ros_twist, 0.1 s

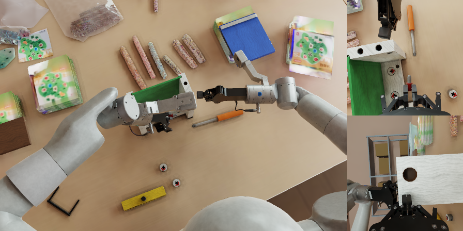R 434 -122 165, 31 95 -1, -1 0 -100, 0. L 401 -9 168, 7 -48 -87, -99 7 -12, 7. Camera 130 64 1126, 27 -9 -96, -32 -95 0

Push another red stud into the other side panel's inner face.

right_twist: {linear: {x: 0.000, y: 0.000, z: 0.000}, angular: {x: 0.00, y: 0.00, z: 0.00}}
right_gripper: {position: 0.000}
left_twist: {linear: {x: 0.087, y: -0.076, z: 0.012}, angular: {x: 0.01, y: 0.49, z: 0.42}}
left_gripper: {position: 0.000}
